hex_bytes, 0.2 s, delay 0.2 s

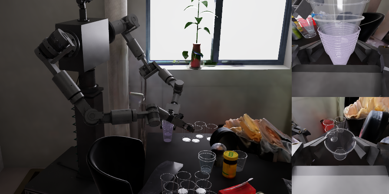R 241 806 1688, 62 57 53, 64 2 -77, 60. L 133 860 1804, -24 34 -91, -97 1 26, 67. Camera 949, 0 34 94, 100 0 0

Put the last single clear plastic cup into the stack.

9B16486B58008008002F68008008008008008001C8
